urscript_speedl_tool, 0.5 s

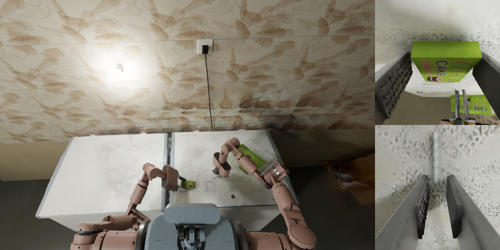R 212 1233 618, 0 100 1, -49 -1 87, 17. L -36 1228 542, 64 77 2, -3 0 100, 61. Camera 1244, -1 75 66, 100 1 0

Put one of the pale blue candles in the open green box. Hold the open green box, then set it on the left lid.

speedl(in_tool([0.000, 0.002, 0.000, 0.00, 0.00, 0.01]), a=5) # right
rq_move(245) # right
speedl(in_tool([0.000, 0.000, 0.000, 0.00, 0.00, 0.00]), a=5) # left
rq_move(96) # left
